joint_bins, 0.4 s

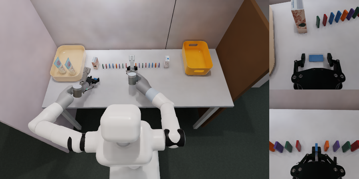R joints 55 3 -66 -54 71 17 -45, 698 -46 49, 87 -1 -49, -2 -100 0, 6. L joints -57 65 81 -92 -80 16 10, 589 271 41, 79 -28 -54, -33 -94 0, 60. Camera -193 -46 1184, 50 -1 -87, -3 -100 -1

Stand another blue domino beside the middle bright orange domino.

129 126 127 134 128 126 132 0 129 126 129 131 129 126 127 222
